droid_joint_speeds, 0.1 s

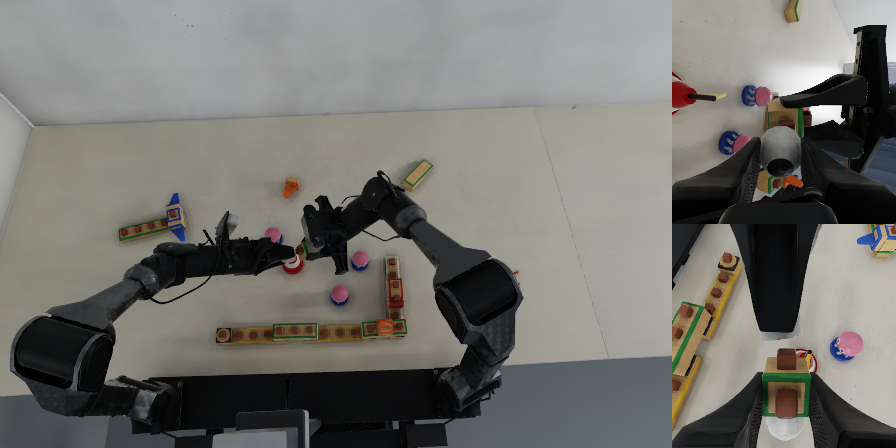R joints 26 104 -69 48 58 -104, 279 -16 153, -11 62 -78, 98 21 2, 31. L joints -19 92 -37 -93 49 48, 262 39 167, 20 -85 -48, 3 -49 87, 30. Camera -40 -48 1013, 40 -3 -92, -5 -100 1

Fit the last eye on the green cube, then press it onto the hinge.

[0.00, 0.00, 0.00, 0.00, 0.00, 0.00, 1.00, 0.01, 0.02, 0.01, 0.00, 0.02, 0.02, 1.00]
